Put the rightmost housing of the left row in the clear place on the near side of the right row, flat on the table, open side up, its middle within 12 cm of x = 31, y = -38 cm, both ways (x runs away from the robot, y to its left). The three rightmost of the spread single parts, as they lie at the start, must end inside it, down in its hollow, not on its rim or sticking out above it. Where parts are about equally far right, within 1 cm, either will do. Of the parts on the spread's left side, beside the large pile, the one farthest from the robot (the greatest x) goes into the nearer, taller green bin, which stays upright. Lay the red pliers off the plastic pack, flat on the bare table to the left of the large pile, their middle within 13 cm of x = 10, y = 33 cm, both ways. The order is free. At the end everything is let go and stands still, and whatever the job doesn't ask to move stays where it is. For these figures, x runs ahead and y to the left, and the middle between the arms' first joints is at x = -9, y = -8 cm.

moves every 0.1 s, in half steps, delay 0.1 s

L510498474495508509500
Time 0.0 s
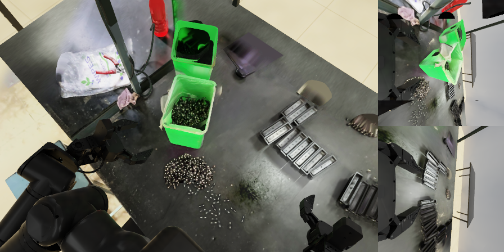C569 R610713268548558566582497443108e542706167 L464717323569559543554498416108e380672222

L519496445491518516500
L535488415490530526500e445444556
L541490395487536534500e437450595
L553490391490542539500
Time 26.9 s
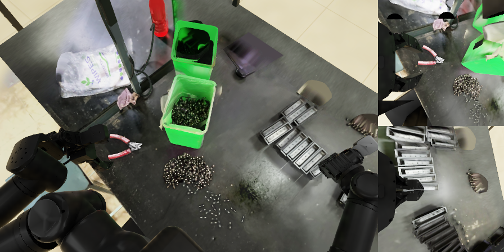C569 R626741300525596515555499417002e580667217 L426729311523596517529510405074e371659229

R483458459503482499499
R483476461503484499499
R486494472500490500499
R496498486
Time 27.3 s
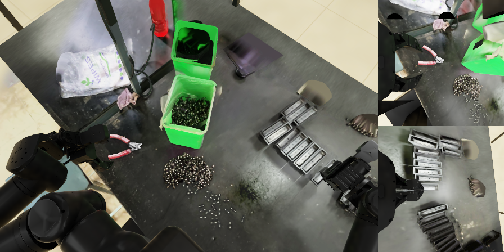C569 R622733292523596519565500424002e583671208 L426729311523596517529510405074e371659229

R497500495
hold
hold
hold
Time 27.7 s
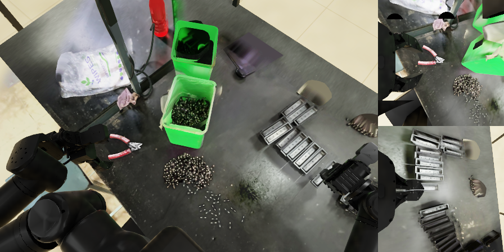C569 R622733291523596519565500424002e584672206 L426729311523596517529510405074e371659229

hold
R488500477500486500499
R476502457500472500499
R466508427500458500499
R457508411500448500499
R456510398499444497499e534486385
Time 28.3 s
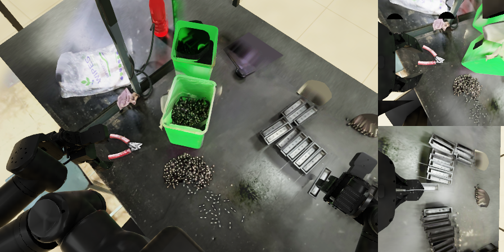C569 R615734281517595524581500442002e586674195 L426729311523596517529510405074e371659229

R454508400499442497499e530474384
R456510392497440497499
R451508395499440497499
R456512407499448497499
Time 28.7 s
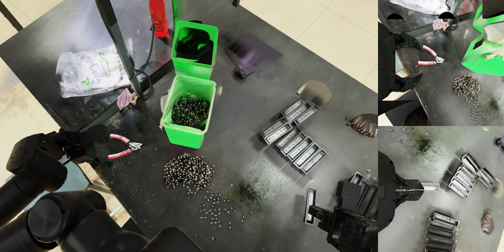C569 R605735262505595530598501480002e591670173 L426729311523596517529510405074e371659229

R455520410499452497499e515414383
R465536432497468497499e509430417
R480548450494484498499
R485540481497494501499
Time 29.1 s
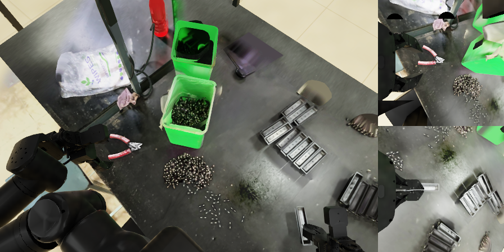C569 R599739248499595530600499506002e593659155 L426729311523596517529510405074e371659229

R493530489
R497518497
R499512497
R500506500
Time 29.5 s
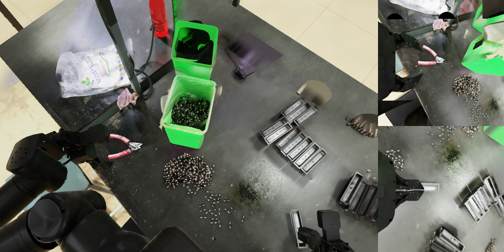C569 R597744246498595530600499508002e592659153 L426729311523596517529510405074e371659229

R500504500
hold
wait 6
R500500500500500500514
R500498500500500500508
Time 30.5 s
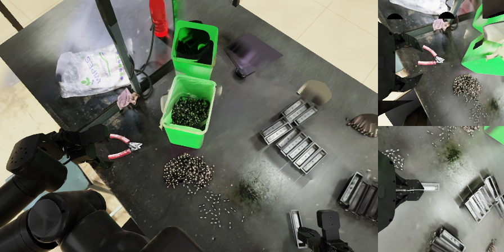C569 R597745246498596530600499508002e592659153 L426729311523596517529510405074e371659229

R500498500500500500506
hold
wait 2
R497482501
R497466501
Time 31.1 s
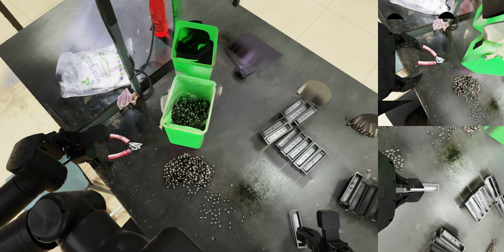C569 R597745246498596529600500508009e592660154 L426729311523596517529510405074e371659229

R479454508499506497513
R461454511492514498513
R422470522489518501510
R404484527487526502500e511510566
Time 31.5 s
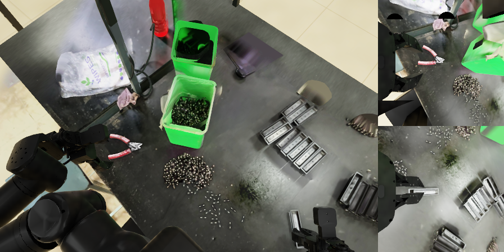C569 R591737246501597525600499501019e593663159 L426729311523596517529510405074e371659229

R380494521480532502500e513500567
R370498514474534502500e508508576
R364500508472536504500e500520580
R364502508474532504500
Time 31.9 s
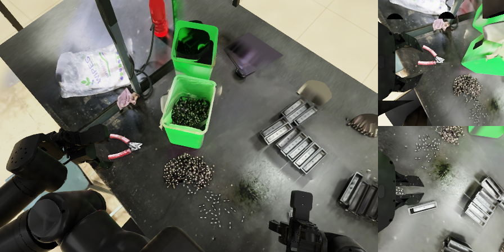C569 R571735251503599514598500480021e593666171 L426729311523596517529510405074e371659229

R383502512482522505500
R402504513487520507500
R439508508492512504500
R470514503496504501500e508482530
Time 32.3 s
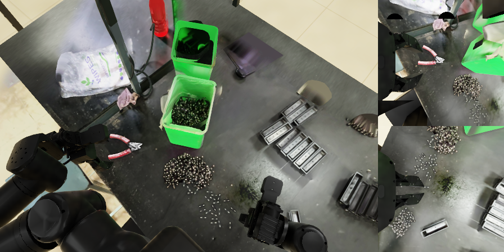C569 R549736253500600501593500462021e591670183 L426729311523596517529510405074e371659229

R491512501e511474518
R501506503
R506502502
hold
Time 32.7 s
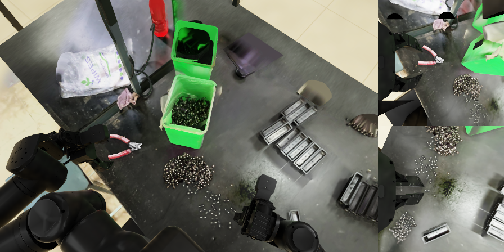C569 R546738254500600500592500461021e592667187 L426729311523596517529510405074e371659229

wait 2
R505512504
R506526506
R506538508
R504544508e505486516
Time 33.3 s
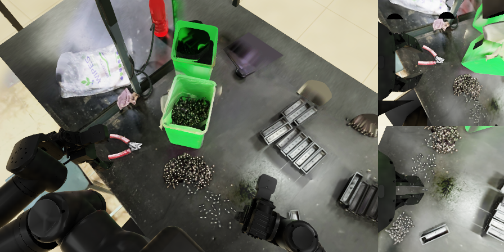C569 R547741255501600501592500461021e592667187 L426729311523596517529510405074e371659229

R501536503e507480517
R508524502
R502516501
R498510499
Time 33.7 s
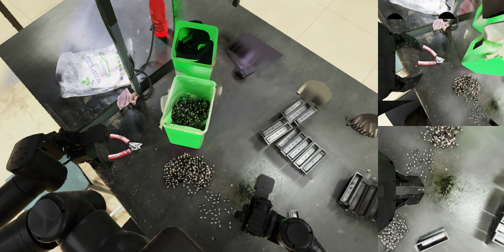C569 R548748256500600500592500461021e593666189 L426729311523596517529510405074e371659229

R496504499e504488508
R496502499e506486508
hold
hold
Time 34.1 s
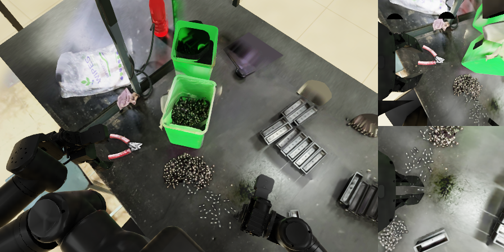C569 R548749256500600500592500461021e593664190 L426729311523596517529510405074e371659229

hold
R498500499500500500479
R498500499500500500479
R500500500500500500486
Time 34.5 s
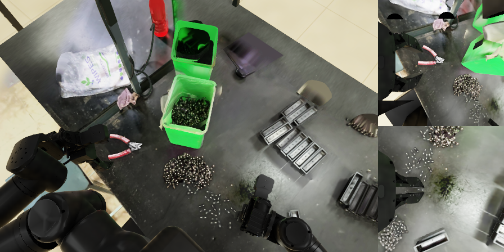C569 R548749256500600500592500461011e594664190 L426729311523596517529510405074e371659229

R500500500500500500493e503492505
R501500498500500500493e503492505
R501500498500500500493
hold
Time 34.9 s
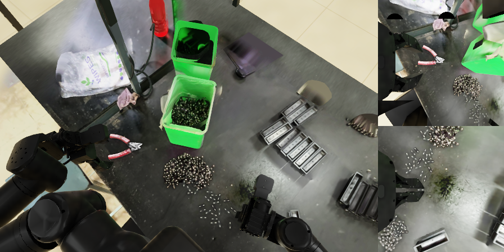C569 R548749256500600500592500461008e594663191 L426729311523596517529510405074e371659229

hold
R503480499
R504460499
R535452494501490498493
R563454486501482498493
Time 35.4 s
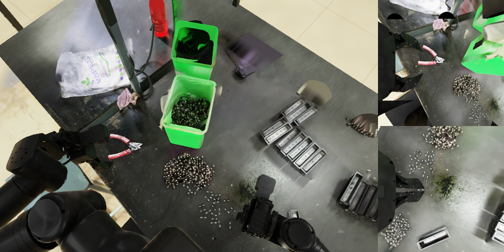C569 R548744254500600499593500463008e595660189 L426729311523596517529510405074e371659229

R599468477503476499493e525438460
R622480471503470499493e521444452
R640488462499468496493
R635490463501468498493
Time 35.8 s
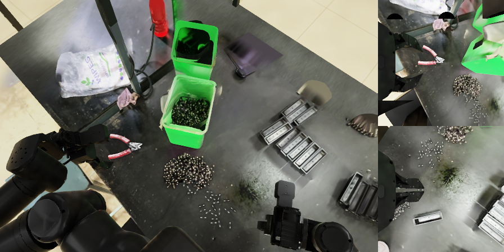C569 R567739248499600499599501483008e599651182 L426729311523596517529510405074e371659229

R628490467501472498493
R619492468501474496493
R581504481503482499493
R550514486500492500493
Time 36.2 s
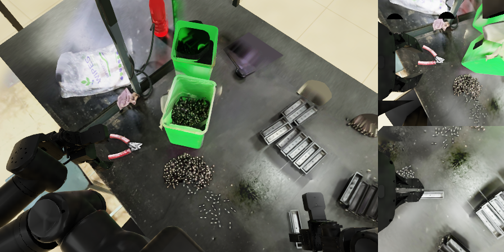C569 R591739241500600500600500505008e600647175 L426729311523596517529510405074e371659229

R519516493e502488494
R509512497e503482497
R507504498
R504500499
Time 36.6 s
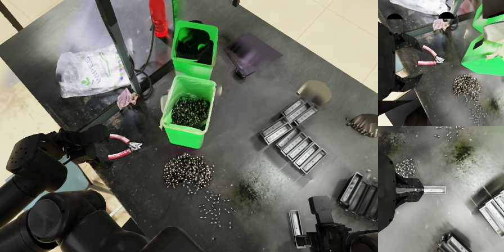C569 R595741240500600500600500507008e600646174 L426729311523596517529510405074e371659229

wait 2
R500502500
R498506499503502499493
R497510497
R494512492497502501493
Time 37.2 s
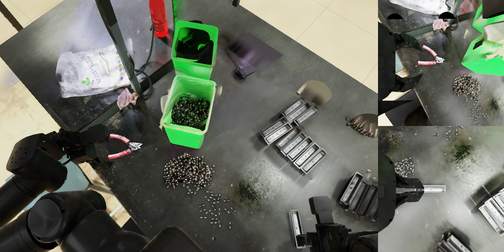C569 R596742240501600501600499506008e600646173 L426729311523596517529510405074e371659229

R495510494e503486503
R499508497e503482503
R502500501501500498514
R501496503501500498514
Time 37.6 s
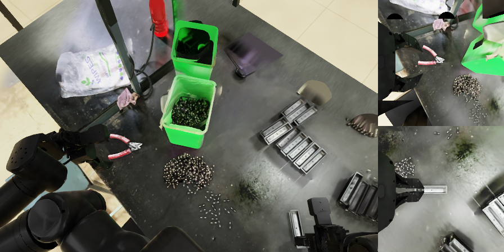C569 R595744239500600500600500505009e600644173 L426729311523596517529510405074e371659229

R500498500500500500512
R500498500500500500505
hold
hold
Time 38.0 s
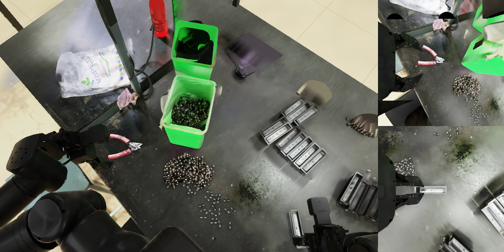C569 R595743239501600500600499505021e601644174 L426729311523596517529510405074e371659229

hold
R491488501
R482476503
R449474509500502500500
R420476515502504501500
R392488517501504503500
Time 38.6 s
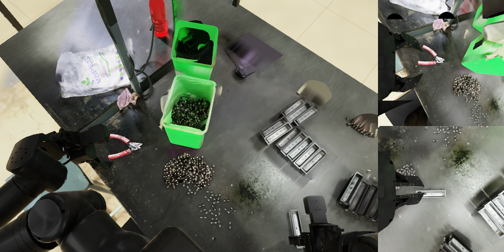C569 R588739240501600500600499503021e601643175 L426729311523596517529510405074e371659229

R386494517500504500500
R380496515497504501500
R378496514
R378496514499502502500
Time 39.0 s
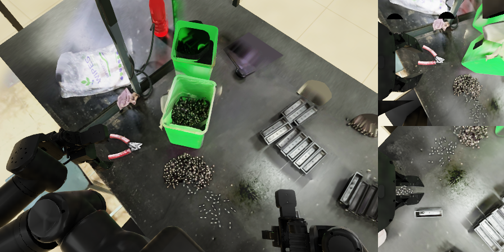C569 R565737244501600500600499498021e600645181 L426729311523596517529510405074e371659229

R374498513499504502500
R386500510
R395502509499502502500
R431510506
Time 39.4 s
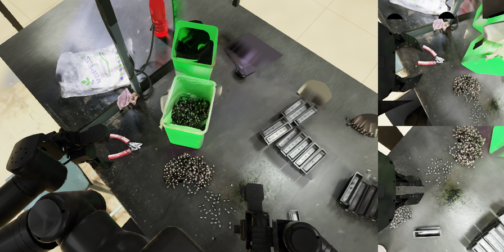C569 R543736248501600501600499495021e598650192 L426729311523596517529510405074e371659229

R458518500
R485516500
R494510498e500488515
R500506500e501484511
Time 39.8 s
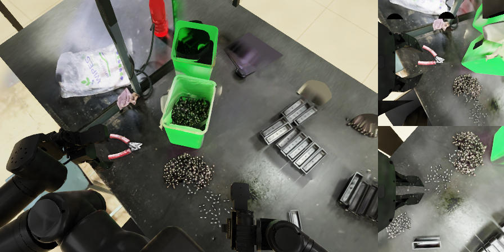C569 R535738248500600500600500495021e596653197 L426729311523596517529510405074e371659229

hold
hold
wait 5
R498512506
R499524510
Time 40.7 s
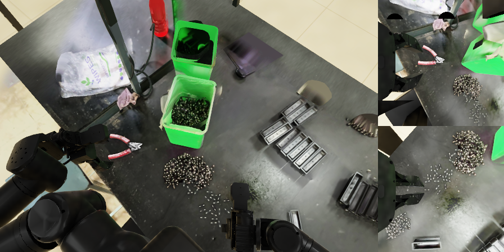C569 R536739248500600500600500495021e596651198 L426729311523596517529510405074e371659229

R500536508
R500542508
R499536504
R498530499
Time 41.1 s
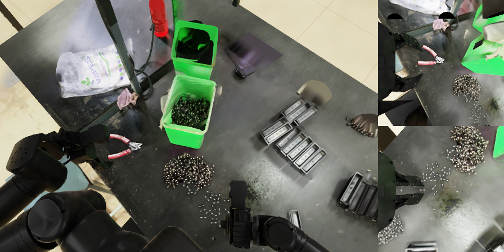C569 R536745251500600501600500495021e595654200 L426729311523596517529510405074e371659229

R499518497
R499512496
R501506498498500499479
R499506497498500499479e500492506
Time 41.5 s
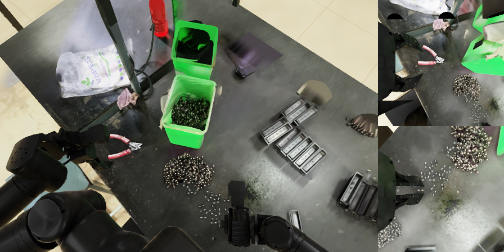C569 R535748251501600501600500495018e594655201 L426729311523596517529510405074e371659229

R499502497500500500486
R501502496500500500493
R501502496500500500493
R501502496498500499493
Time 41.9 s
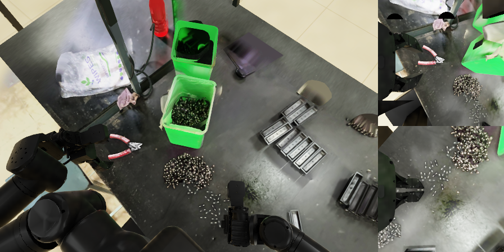C569 R535748251501600501600499495008e594655202 L426729311523596517529510405074e371659229

hold
hold
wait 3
R503484499
R505464497
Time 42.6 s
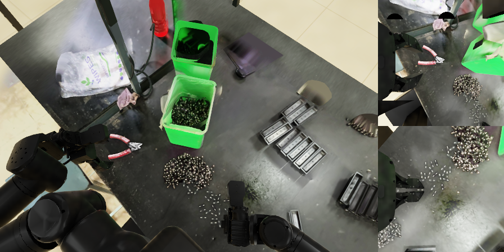C569 R535748250501600500600499495008e594654201 L426729311523596517529510405074e371659229

R531452501
R556452503504498501493
R593466504504496501493
R615480500502494501493
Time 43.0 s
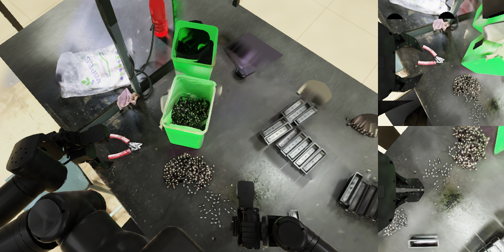C569 R543741249500600499600500497008e597648197 L426729311523596517529510405074e371659229

R634488502503496497493
R630488501503496497493
R630488499503498499493
R630488499503498499493e504494461
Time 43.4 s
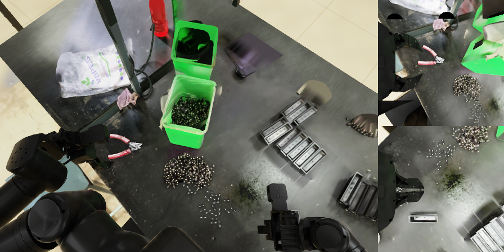C569 R567739247500600499600500503008e600642187 L426729311523596517529510405074e371659229

R623492501503498499493e503500470
R607498500502498501493
R574506498
R546514500
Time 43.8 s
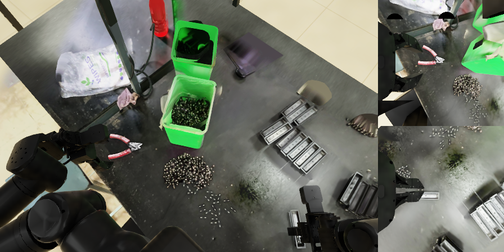C569 R590739246500600500600500506008e601641181 L426729311523596517529510405074e371659229

R519516500
R508510500
R501502503e501488503
Re501486503
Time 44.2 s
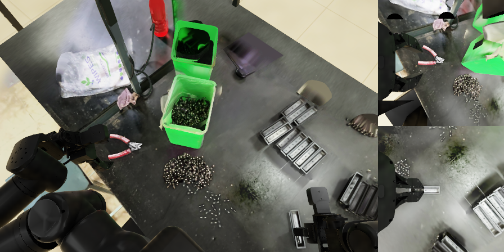C569 R594742246500600500600500505008e601642181 L426729311523596517529510405074e371659229

R503496503
R498498506
R498498506
R498498506
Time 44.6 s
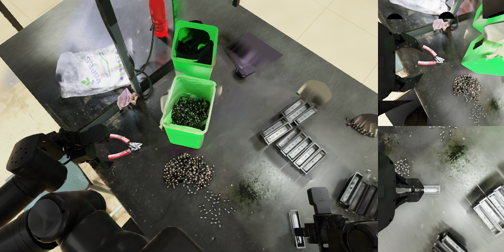C569 R595742246500600500600500505008e601641181 L426729311523596517529510405074e371659229

R499498504
R499498504
R499498504
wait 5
R499502502500498500493
R499506502
R500510500
R499512497
R499510497
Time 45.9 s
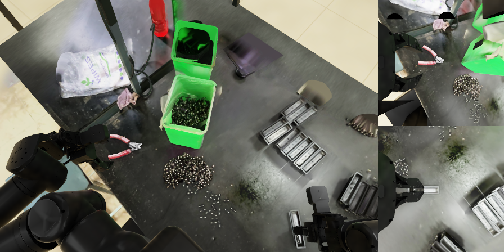C569 R595742247500600500600499506008e601641181 L426729311523596517529510405074e371659229

R499508497
R501504496500500500514e501486503
R501502496500500500513e501484503
R503498497498500499511
